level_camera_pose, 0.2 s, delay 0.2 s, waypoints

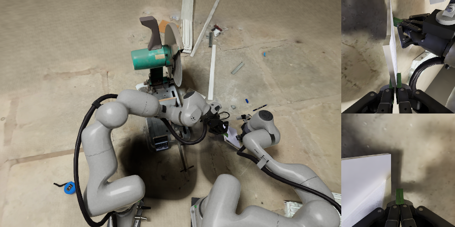R 481 1199 475, -2 100 1, 97 1 25, 0. L 340 1068 454, 67 64 -38, 70 -72 2, 7. Camera 1233, 2 87 48, 100 -2 0
R620800369498600501597501525000 L585767363567564462570428502007

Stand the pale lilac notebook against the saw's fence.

R622796367500600500597500525000 L585766362568562459569428506000
